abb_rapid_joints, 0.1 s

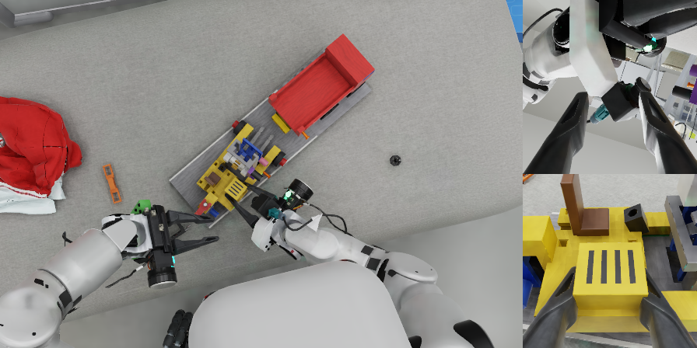R joints -25 -12 60 20 31 -14 -6, 269 29 51, 74 60 -31, 61 -79 -7, 30. L joints -88 55 -121 -8 113 35 8, 213 89 138, -12 -86 -50, 96 3 -29, 30. Camera 204 9 1023, 9 -3 -100, -22 -97 1
T_ROB_R: MoveAbsJ [-24.9,-12.2,60.0,20.0,30.9,-13.7,-6.5], vmax, fine, tool0;
T_ROB_R: g_MoveTo 29.9;
T_ROB_L: MoveAbsJ [-87.9,54.8,-120.9,-8.5,112.6,35.2,8.3], vmax, fine, tool0;
T_ROB_L: g_MoveTo 30.0;

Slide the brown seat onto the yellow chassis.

T_ROB_R: MoveAbsJ [-24.6,-9.8,59.4,21.5,31.0,-15.8,-6.8], vmax, fine, tool0;
T_ROB_R: g_MoveTo 0.0;
